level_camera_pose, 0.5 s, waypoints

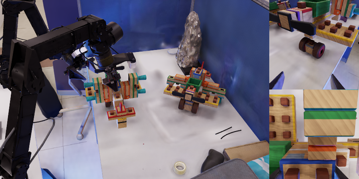R -74 562 735, 25 97 5, 23 0 -97, 63. L -195 655 915, 72 19 -66, -68 0 -74, 66. Camera 740, 0 63 78, 100 0 0
R482641434525597505523500403063 L451664479572519434432500426066

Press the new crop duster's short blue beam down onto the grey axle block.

R482643434525597506523500403022 L451663479573518434433500426066
